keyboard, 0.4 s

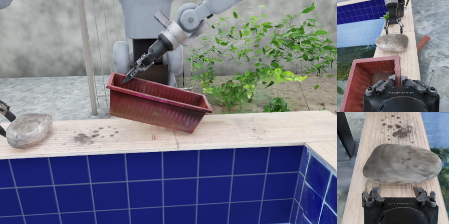R -498 394 813, 57 82 4, 7 0 -100, 77. L -144 256 901, -74 63 -24, -17 17 97, 14. Camera 420, 0 38 92, 100 1 0

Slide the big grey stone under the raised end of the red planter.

R> x1 L> d7 r9 w1 j1 x14
